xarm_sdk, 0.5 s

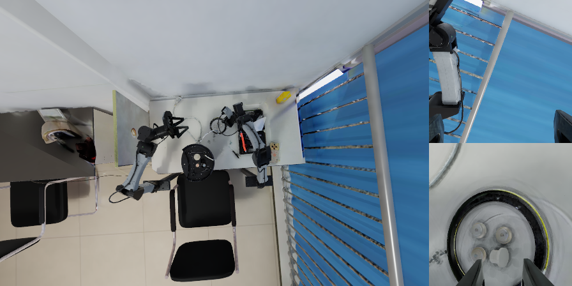R 473 -144 89, 10 63 -77, 74 -57 -36, 27. L 395 86 429, 29 -96 -1, 38 10 92, 76. Camera 249 -73 1207, 5 1 -100, -4 -100 -1
right.set_servo_cartesian([473.3, -143.9, 89.0, -154.9, -31.5, 38.9])
right.set_gripper_position(233)
left.set_servo_cartesian([395.5, 85.8, 428.8, 90.9, 23.3, 17.1])
left.set_gripper_position(658)

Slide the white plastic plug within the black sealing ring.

finish()
